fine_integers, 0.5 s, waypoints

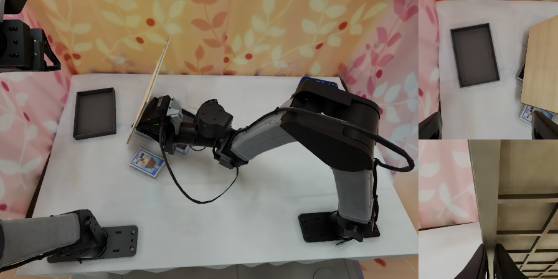R 245 187 135, 18 98 2, 98 -18 -4, 8. L 282 346 305, 49 -3 -87, -2 -100 2, 70. Camera -52 59 595, 48 -7 -87, -7 -100 4
24509,18653,13487,-13435,-10741,-13278,779,28208,34593,30494,30161,-234,7880,7012

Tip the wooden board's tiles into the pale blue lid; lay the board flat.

24468,18362,15609,-11846,-9737,-14270,0,28207,34589,30518,30161,-260,7894,7092
